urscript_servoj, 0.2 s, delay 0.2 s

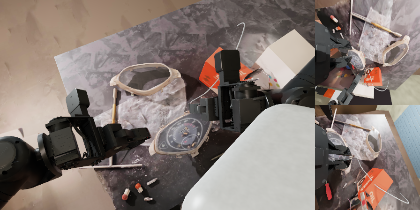R joints -101 -54 131 -158 -134 -43 -74, 300 -128 120, 38 4 -92, -33 -93 -18, 11. L joints -82 66 -95 -124 164 34 42, 285 54 137, -9 -60 -79, -2 -80 61, 23. Camera 167 76 772, 28 -15 -95, -47 -88 0
servoj([-1.7706, -0.9491, 2.2836, -2.7605, -2.3449, -0.7548, -1.2970]) # right
rq_move(226) # right
servoj([-1.4273, 1.1520, -1.6620, -2.1570, 2.8543, 0.5962, 0.7362]) # left
rq_move(191) # left

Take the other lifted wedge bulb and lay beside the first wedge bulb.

servoj([-1.7595, -0.8203, 2.2648, -2.6637, -2.2631, -0.6767, -1.1660]) # right
rq_move(255) # right
servoj([-1.3298, 0.9931, -1.5998, -1.8053, 2.9335, 0.7049, 0.4945]) # left
rq_move(195) # left
